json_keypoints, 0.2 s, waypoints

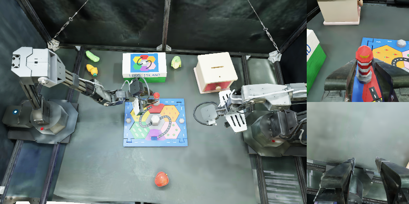R 4 -248 152, -1 0 -100, 96 27 0, 34. L 121 21 70, 25 -91 -34, -97 -26 -1, 22. Camera -271 19 890, 41 1 -91, 5 -100 1
{"right": {"points": [5.1, -248.5, 271.6, -21.7, -255.7, 151.7, 30.7, -240.8, 151.5]}, "left": {"points": [91.6, 129.3, 110.8, 101.3, 15.1, 69.6, 141.6, 26.0, 70.0]}}

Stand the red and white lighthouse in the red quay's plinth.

{"right": {"points": [4.0, -249.4, 271.1, -22.3, -255.9, 151.1, 30.5, -241.1, 151.2]}, "left": {"points": [92.3, 130.3, 102.7, 111.8, 19.0, 61.2, 131.2, 24.1, 61.5]}}
